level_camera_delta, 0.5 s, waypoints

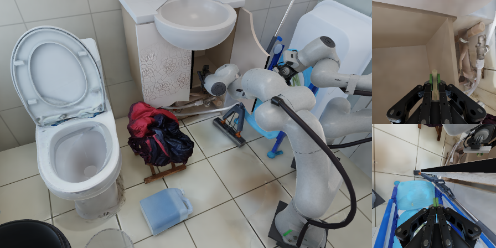R 485 804 1108, -38 87 31, -56 -49 67, 0. L 133 863 1252, -12 39 91, 6 92 -39, 14. Camera 1295, 3 72 70, 100 -4 0

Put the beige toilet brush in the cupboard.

R500500500500500500500 L469516506492476500486
